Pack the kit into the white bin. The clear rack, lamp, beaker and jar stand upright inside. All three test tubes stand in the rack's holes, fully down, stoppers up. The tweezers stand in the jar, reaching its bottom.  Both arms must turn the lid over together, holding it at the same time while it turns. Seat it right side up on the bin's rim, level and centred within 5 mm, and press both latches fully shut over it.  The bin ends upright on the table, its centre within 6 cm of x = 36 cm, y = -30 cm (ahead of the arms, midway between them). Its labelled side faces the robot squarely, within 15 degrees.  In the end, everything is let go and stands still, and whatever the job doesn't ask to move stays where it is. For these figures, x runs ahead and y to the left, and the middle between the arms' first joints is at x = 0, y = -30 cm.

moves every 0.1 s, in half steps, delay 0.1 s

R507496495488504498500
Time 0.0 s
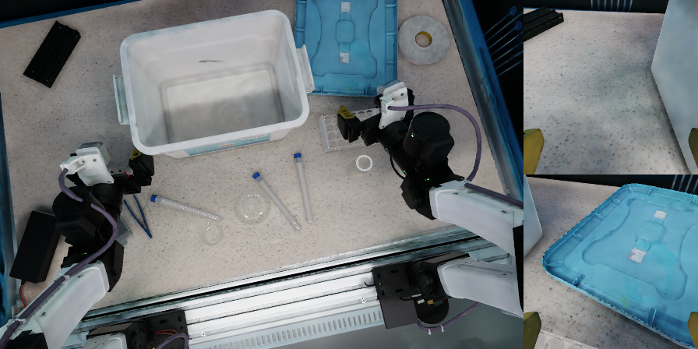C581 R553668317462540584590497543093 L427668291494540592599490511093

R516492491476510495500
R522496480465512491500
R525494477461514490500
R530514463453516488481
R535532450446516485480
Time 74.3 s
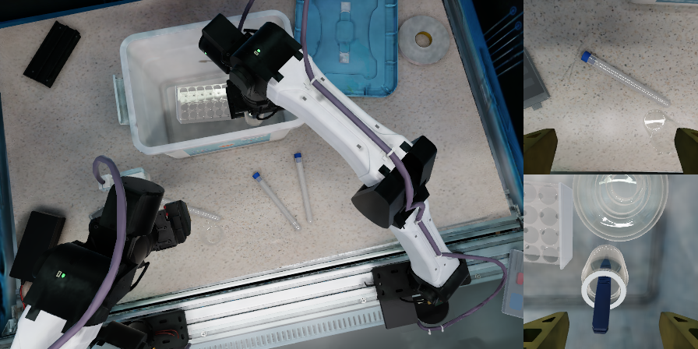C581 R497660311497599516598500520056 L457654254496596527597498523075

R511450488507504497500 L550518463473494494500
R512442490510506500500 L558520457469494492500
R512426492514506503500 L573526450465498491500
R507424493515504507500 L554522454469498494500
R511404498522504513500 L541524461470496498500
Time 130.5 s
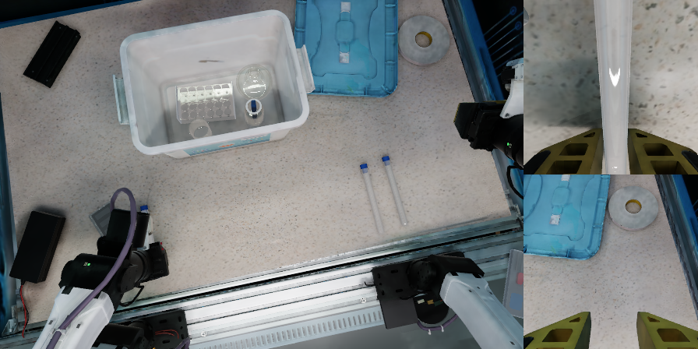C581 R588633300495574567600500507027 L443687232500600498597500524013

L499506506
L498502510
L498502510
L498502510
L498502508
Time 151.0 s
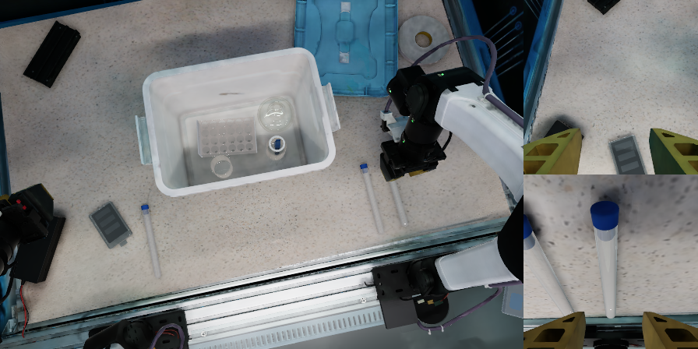C581 R575677276511592462597497522034 L405633264478574563594500533042

R496496481489500504500
R497496483491500502500
R498496487
R500498492
R499500496
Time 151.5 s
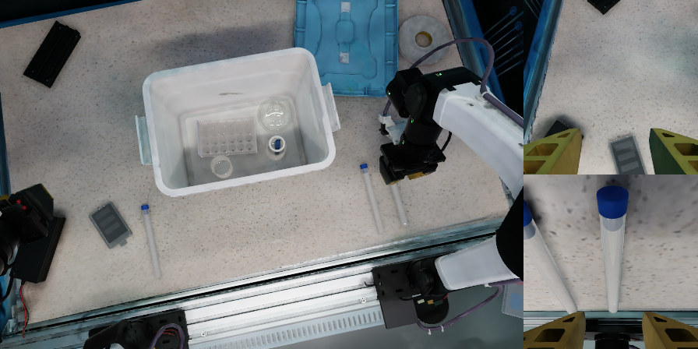C581 R574676274510590458597500523034 L405633264478574563594500533042

hold
hold
hold
R497518516
R494534529
R494532531
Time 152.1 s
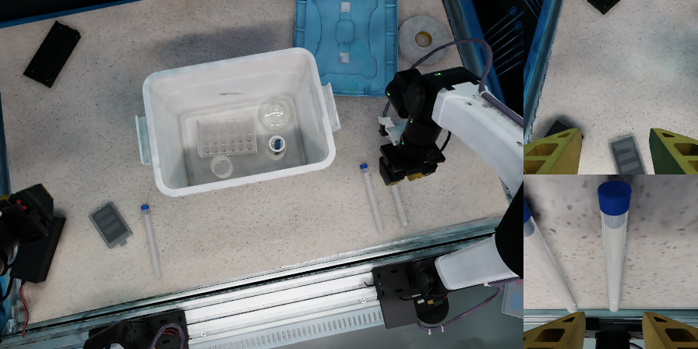C581 R574677274510589456597500523034 L405633264478574563594500533042

R492534541508500502500
R490532547512500502500
R490534549512500502500
R491534545512500502500
R493522535512500502500
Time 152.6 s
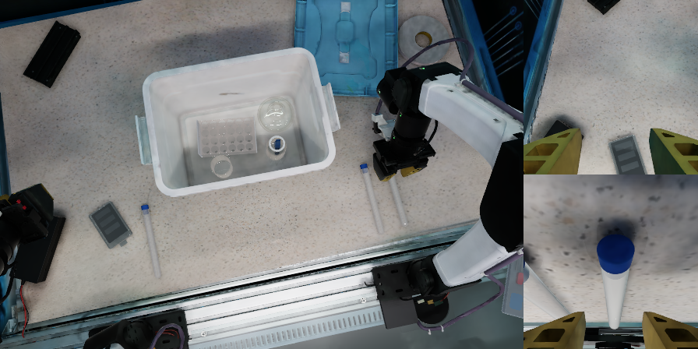C581 R574683277511587452597500523034 L405633264478574563594500533042

R493518535512498502500
R493518535512498502500
R492520537512500502500
R493522535512500502500
R492520537512500502500
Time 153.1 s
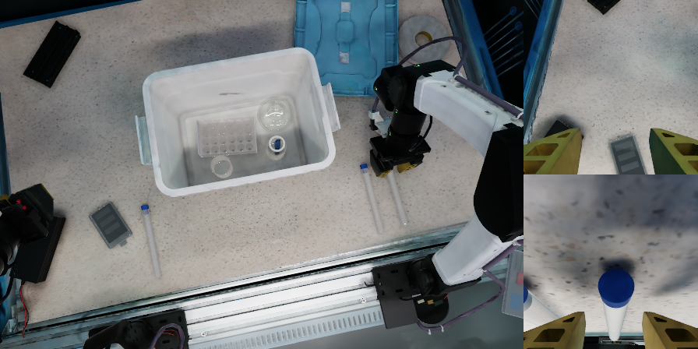C581 R573686280511588453597500523034 L405633264478574563594500533042

R493518535512500502500
R494514531512500502500
R497512526512500502500
R497510524510500502500
R497508524510500502500
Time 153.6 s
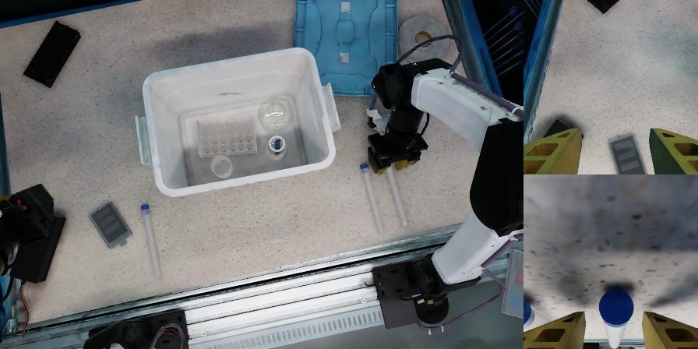C581 R573687282511588454597500523034 L406634264478574563594500533042

R498508522510500502500
R498508522510500502500
R498508520508500502500
R497504514506500501500
R498502508
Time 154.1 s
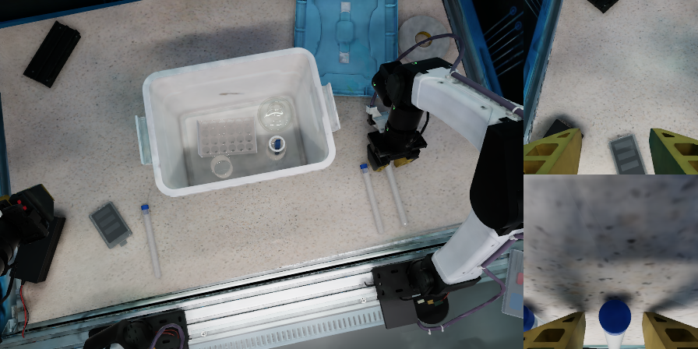C581 R572688284510590457597500523034 L406634263478574563594500533042

hold
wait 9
R500502502502498500494
R500502502502498500494
R500502502502500500488
R500502502502500500488
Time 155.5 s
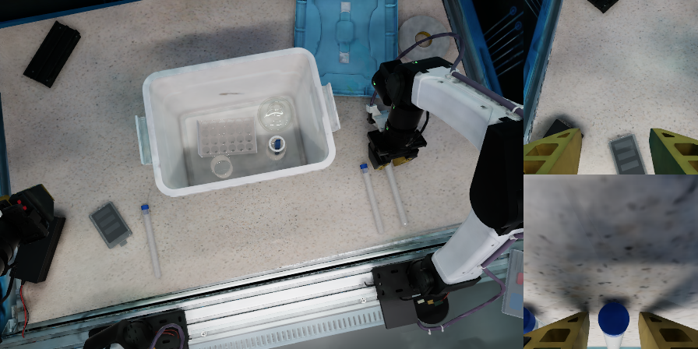C581 R572688284510590457597500523025 L406634263478574563594500533042

R500502500500500500488
R500502500500500500489
R500502498500500500491
R500502498500500500492
R500502498500500500495
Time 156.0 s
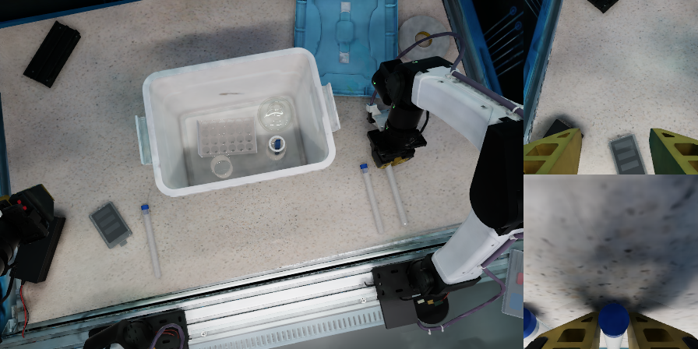C581 R572688285510590457597500523014 L406634263478574563594500533042

R500502498500500500495
R500482498500500500504
R500460498
R494422501507496506500
R487384502512494511500
R473348494520490520500
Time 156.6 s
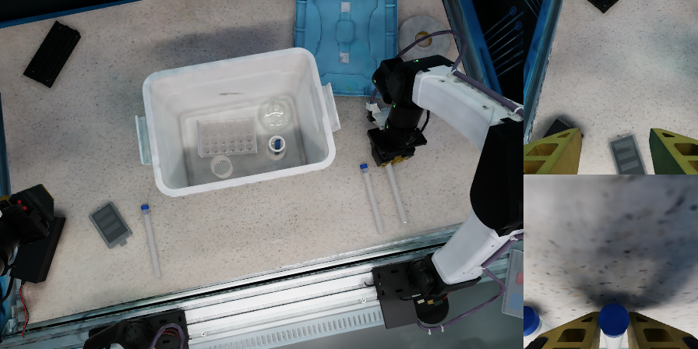C581 R572686286509591460597500523014 L406634263478574563594500533042

R461332482523486529500
R446340473521482529500
R434354472521478529500
R421366478519478526500
R418370483519480526500
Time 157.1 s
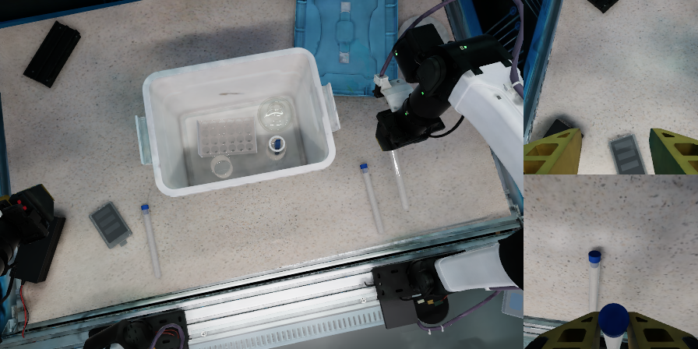C581 R561659291495599485593510535014 L406634263478574563594500533042

R415370489522482525500
R412370490522484525500
R413370488523486525500
R413368488523488525500
R415372489523488527500
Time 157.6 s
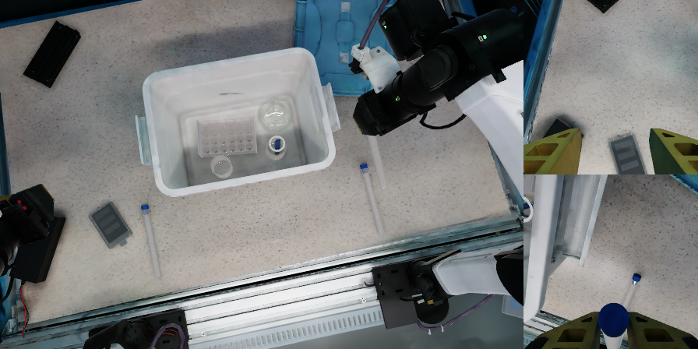C581 R544639296481598502586515549014 L406634263478574563594500533042

R414376491523488529500
R417396497523490527500
R417416508523490527500
R413432515527490528500
R409436526532490531500
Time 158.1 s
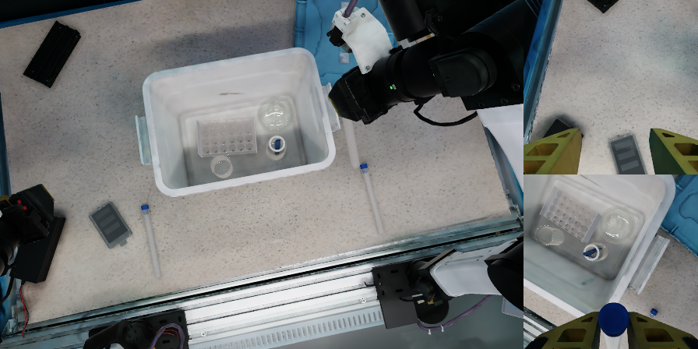C581 R528618298464591519577517561014 L406634263478574563594500533042

R401438535538490534500
R398438540541488537500
R418448534534492531500
R418456534534492531500
R414454533538492534500
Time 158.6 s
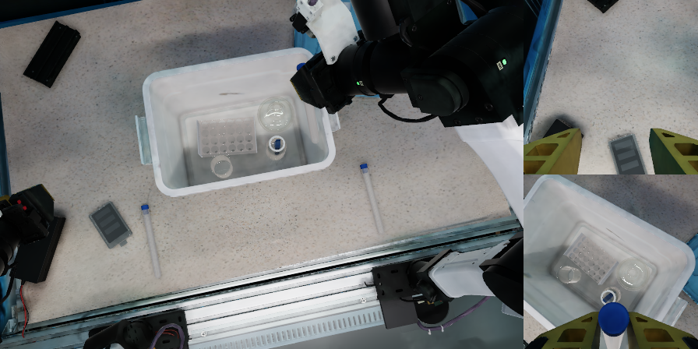C581 R513612303450581531569515570014 L406634263478574563594500533042

R429456526533492529500
R424458523536492532500
R420458524541490537500
R429462518538490534500
R427458518543488537500
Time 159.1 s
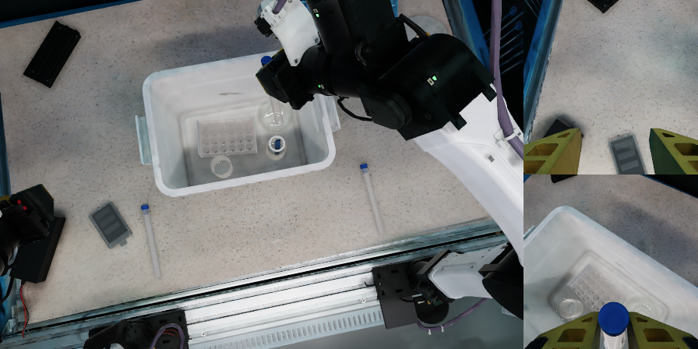C581 R500618308440571537563513576014 L406634263478574563594500533042

R422448521552488543500
R426468514554484544500
R431478508557482542500
R451450508547488538500
R463444503544488535500
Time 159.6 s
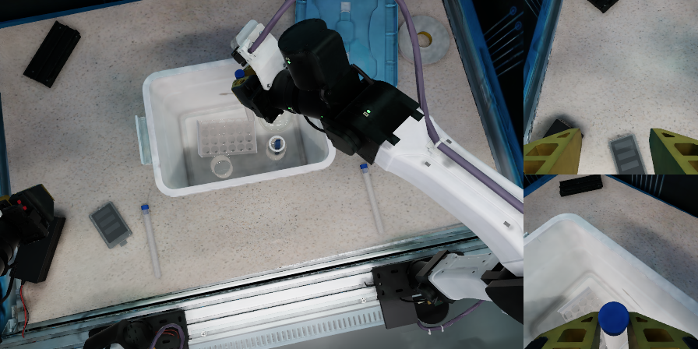C581 R490632310431558542557507582014 L406634263478574563594500533042

R468448496542488533500
R478460489533488527500
R483474484525490519500
R484462489521492518500
R484468489517492516500
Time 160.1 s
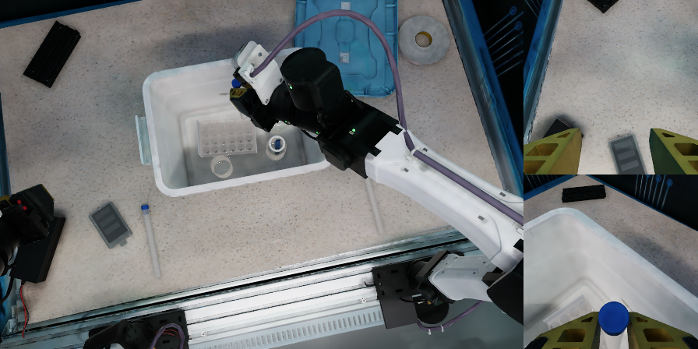C581 R488639310426549546553502585014 L406634263478574563594500533042

R486476487514492513500
R486468489514494513500
R486470489512494513500
R486472489510494512500
R486476489508494510500
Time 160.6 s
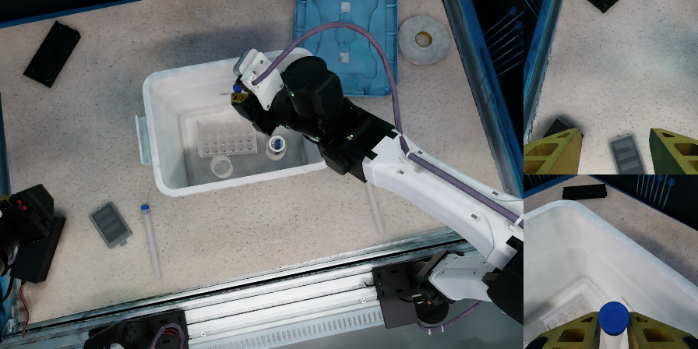C581 R489642309425548546552500585014 L406634263478574563594500533042

R488480489508494510500
R488482489506494509500
R488486489506494509500
R487486491506494509500
R485482493506496509500
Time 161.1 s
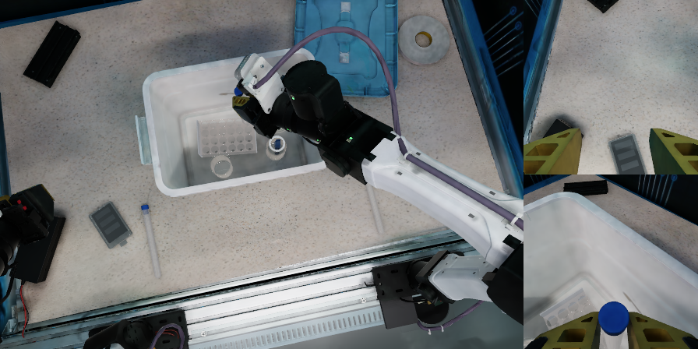C581 R489644309425549545552501585014 L406634263478574563594500533042

R485478493508496510500
R485476495508496510500
R485476495506496509500
R485476495506496509500
R485476495506496509500
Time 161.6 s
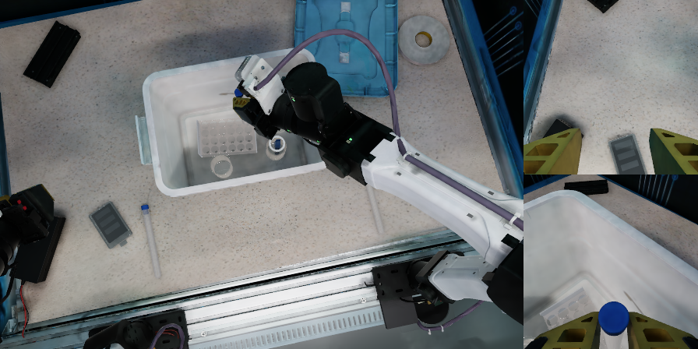C581 R489644309425548545552501586014 L406634263478574563594500533042

R487478493507496507500
R491484494505498505500
R496490497
R500492498
R502492500
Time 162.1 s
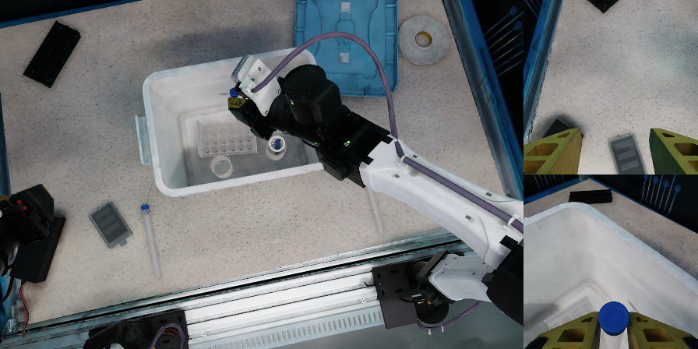C581 R487643308423545545550500586014 L406634263478574563594500533042

R502494500
R502494500
R502494500
R502494500
R502494500
R502496500
R502496500
R502496500
R502496500
R502496500
R502500500
R502506500
R502512500
R502516500
R502516502
R499516504
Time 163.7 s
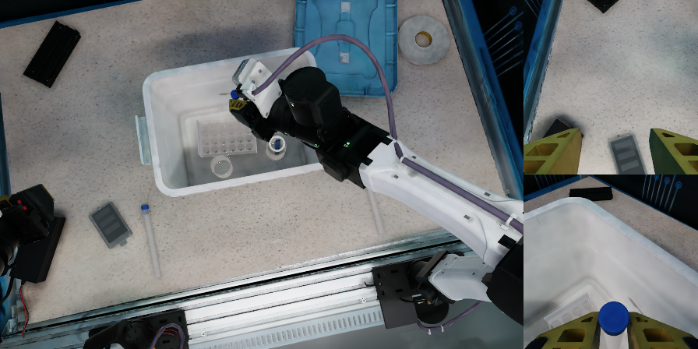C581 R487644307423545545550500586014 L406634263478574563594500533042

R499518504
R497522504
R497526505
R496528507
R494532507
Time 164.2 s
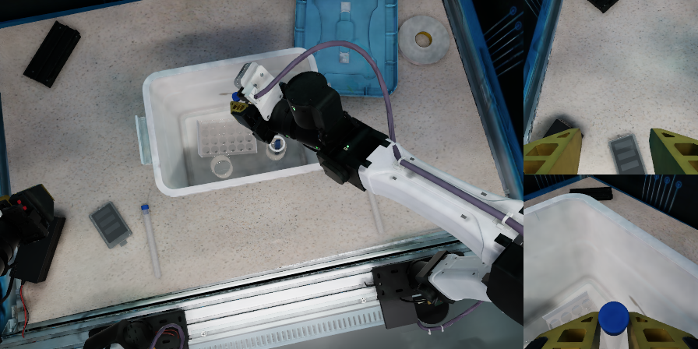C581 R488645307422544545550500586014 L406634263478574563594500533042

R494538509
R492544509
R492550509
R494552509495500497500
R494548507495500495500
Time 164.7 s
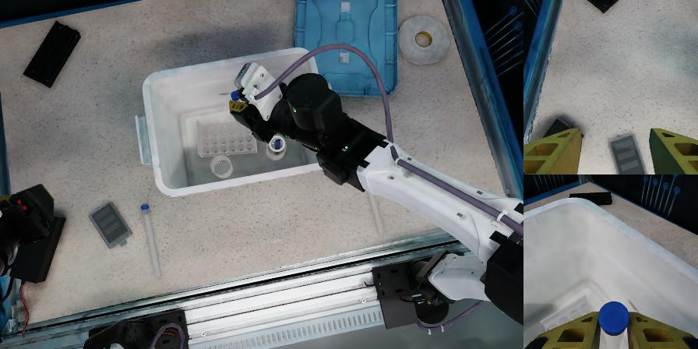C581 R487646308422542546550499586014 L406634263478574563594500533042

R497542505495500495500
R497538505
R497538505
R497538505
R497534504
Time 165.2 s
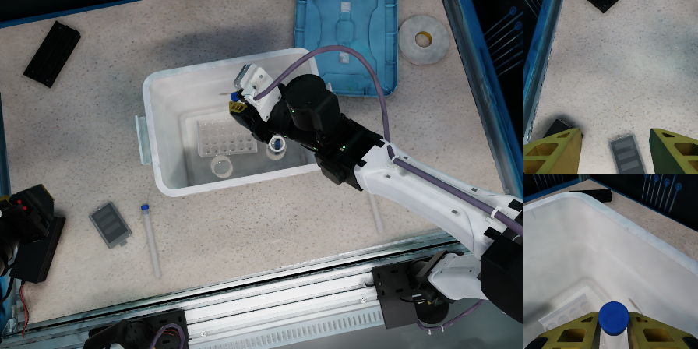C581 R487648308422543546550499586014 L406634263478574563594500533042

R500520502
R500506502
hold
hold
hold
